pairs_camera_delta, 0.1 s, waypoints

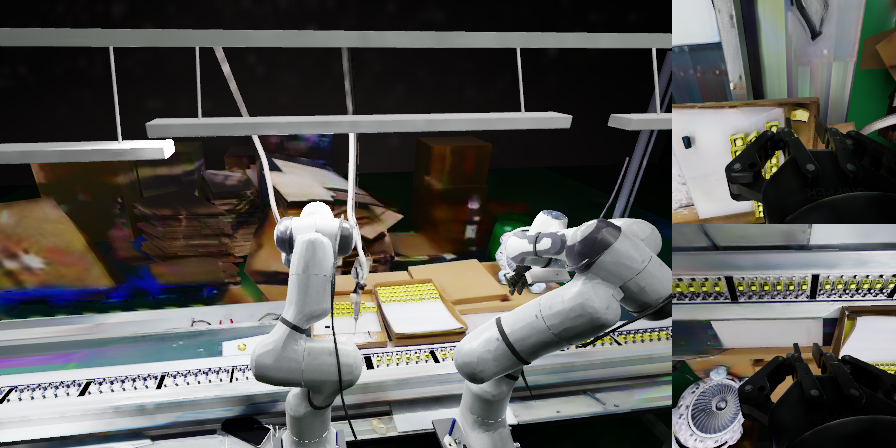R 640 240 1348, -4 78 62, -99 5 -11, 24. L -84 294 1634, -2 85 53, -7 -53 85, 40. Camera 1124, 0 -92 -40

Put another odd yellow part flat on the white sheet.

R: position x=+0 y=+0 z=+0 grip=-1 | L: position x=+0 y=+9 z=+6 rotation rx=+0.2 ry=+0.2 rz=+0.1 grip=-1
